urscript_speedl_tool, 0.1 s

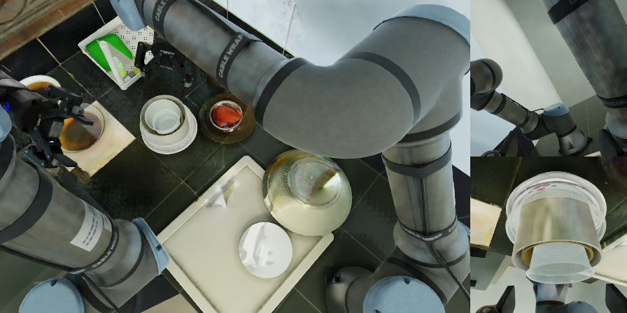R -168 571 399, -21 70 -68, 97 3 -26, 88. L -268 444 201, 84 -11 -53, -42 48 -77, 79. Camera 759, 1 93 38, 100 -1 0

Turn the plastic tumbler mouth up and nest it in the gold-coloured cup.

speedl(in_tool([-0.018, -0.001, -0.038, 0.00, 0.00, 0.00]), a=5) # right
rq_move(0) # right
speedl(in_tool([0.000, 0.000, 0.000, 0.00, 0.00, 0.00]), a=5) # left
rq_move(24) # left
